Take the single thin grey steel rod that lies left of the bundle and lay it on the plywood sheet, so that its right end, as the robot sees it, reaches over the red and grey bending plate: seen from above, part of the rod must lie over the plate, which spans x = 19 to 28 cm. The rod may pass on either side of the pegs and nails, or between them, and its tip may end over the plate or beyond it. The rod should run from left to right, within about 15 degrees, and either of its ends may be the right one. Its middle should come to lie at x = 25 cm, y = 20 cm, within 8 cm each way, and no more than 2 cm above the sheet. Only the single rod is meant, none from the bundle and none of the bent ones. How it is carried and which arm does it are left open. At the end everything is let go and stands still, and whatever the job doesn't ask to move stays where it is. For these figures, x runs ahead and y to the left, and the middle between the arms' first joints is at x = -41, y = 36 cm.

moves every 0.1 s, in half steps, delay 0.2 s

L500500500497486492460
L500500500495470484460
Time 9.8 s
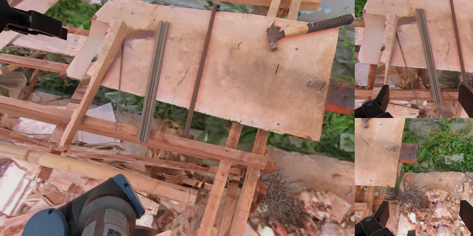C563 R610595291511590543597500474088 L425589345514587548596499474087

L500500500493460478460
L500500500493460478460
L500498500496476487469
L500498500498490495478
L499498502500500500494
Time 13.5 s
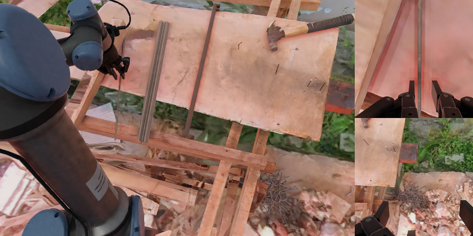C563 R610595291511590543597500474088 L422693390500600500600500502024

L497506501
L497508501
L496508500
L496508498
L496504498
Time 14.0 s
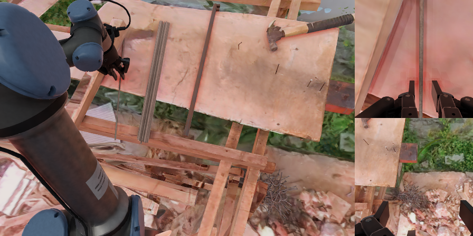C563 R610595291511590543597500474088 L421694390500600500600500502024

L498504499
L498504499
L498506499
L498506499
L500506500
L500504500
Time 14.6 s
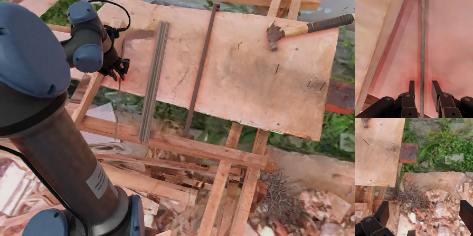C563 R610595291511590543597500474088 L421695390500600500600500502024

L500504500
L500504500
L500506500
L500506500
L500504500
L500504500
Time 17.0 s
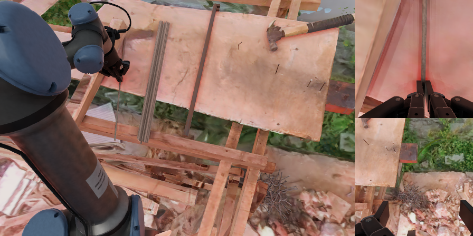C563 R610595291511590543597500474088 L421695390500600499600500499006

L523456494500544500494
L529442492500544500494
L543414491500544500494
L554398488502544501494
L538428493500528500494
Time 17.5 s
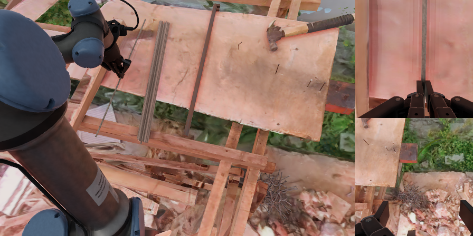C563 R610595291511590543597500474088 L427685388500600499594500467006

L515470497502510501494
hold
hold
hold
hold
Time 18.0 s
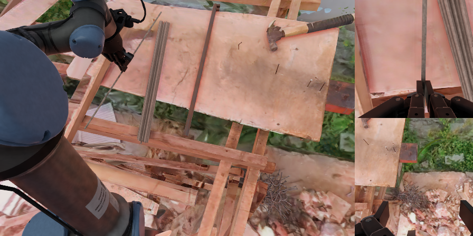C563 R610595291511590543597500474088 L431676387499600500590500456006

L516496508500506500494
L560494527500522500494
L625492550500544500494
L697492560498566499494
L758492554498584499494
L813494531498596499494
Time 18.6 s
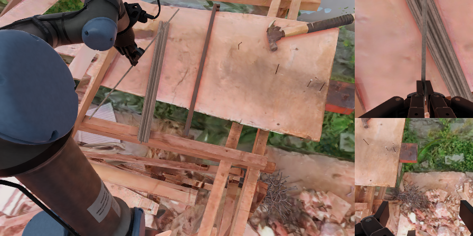C563 R610595291511590543597500474088 L451674394499600500577501436006

L712500509500562500494
L731504481500564500494
L768508449500574500494
L739506454500568500494
L720512425497562501494
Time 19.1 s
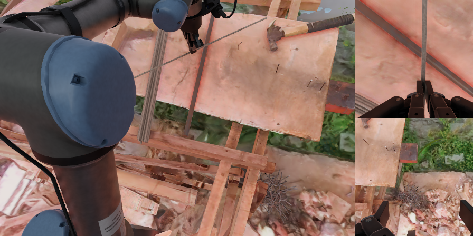C563 R610595291511590543597500474088 L512673395500600500525500403006

L726512400497564501494
L699512408500556500494
L654514409500546500494
L629512414500540500494
L632510411500540500494
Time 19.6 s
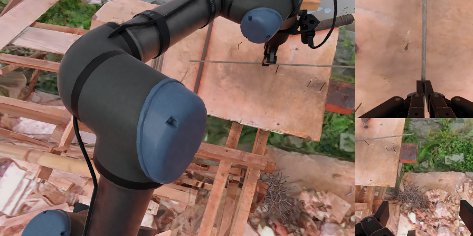C563 R610595291511590543597500474088 L560676375500600500477500403006

L554508458500516500494
L512504490
hold
hold
hold
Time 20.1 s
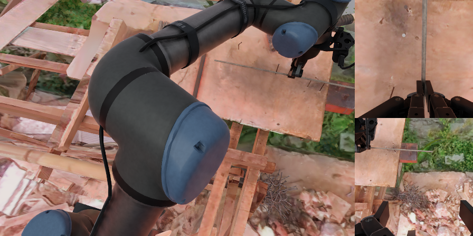C563 R610595291511590543597500474088 L572677367500600500465500406006

L502540501
L502610501
L498638499
L497590496
L498528499
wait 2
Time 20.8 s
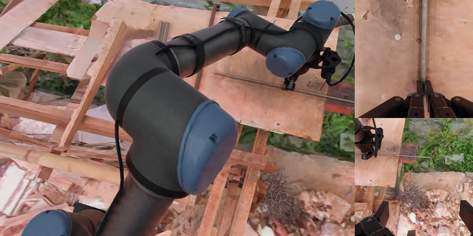C563 R610595291511590543597500474088 L572695367500600500466500406006

hold
L500504500
L500506500
L500506500
L500506500
L500502500500500500514
L501502498500500500514
L500496500500500500514
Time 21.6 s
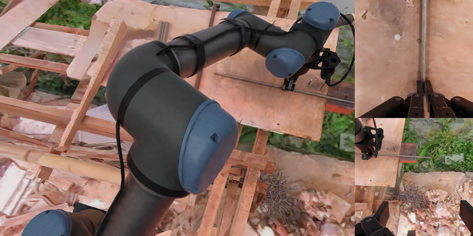C563 R610595291511590543597500474088 L572696367500600500466500406006

L500494500
L500476500
L500458500
L502422501
L500402500
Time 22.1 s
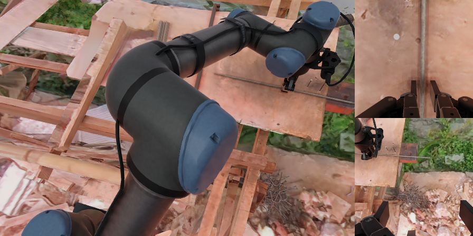C563 R610595291511590543597500474088 L572693367500600500466500406020

L502384501
L500384500
L502424501
L500464500
L500496500
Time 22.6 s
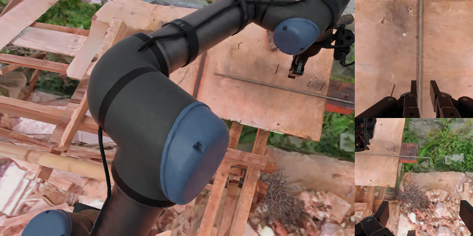C563 R610595291511590543597500474088 L572671367500600500466500406020

hold
hold
hold
hold
hold
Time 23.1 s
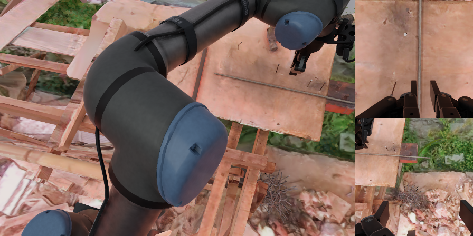C563 R610595291511590543597500474088 L572671367500600500466500406020

hold
hold
hold
hold
hold
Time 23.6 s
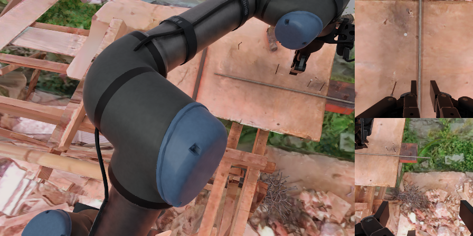C563 R610595291511590543597500474088 L572670367500600500466500406020

hold
hold
hold
hold
hold
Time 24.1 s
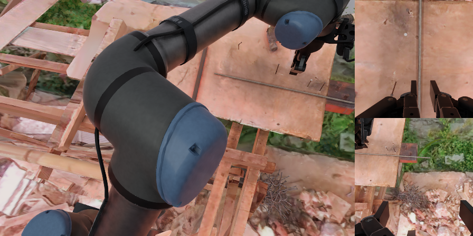C563 R610595291511590543597500474088 L572670367500600500466500406020

done
